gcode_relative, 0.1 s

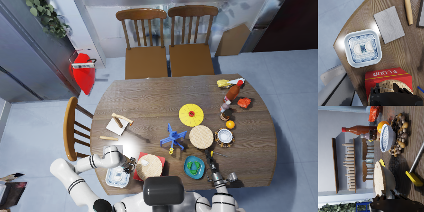R 285 -311 66, 97 20 -11, -11 -3 -99, 18. L 212 156 155, -4 -14 -99, 91 -42 2, 42. Camera 71 -10 1302, 42 -1 -91, -5 -100 -2

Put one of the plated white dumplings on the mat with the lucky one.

T1 G91 G1 X0.0 Y0.0 Z0.0 A0.0 B0.0 C0.0 S17.7
T2 G91 G1 X-4.5 Y13.2 Z-3.6 A-1.5 B0.7 C1.3 S42.0
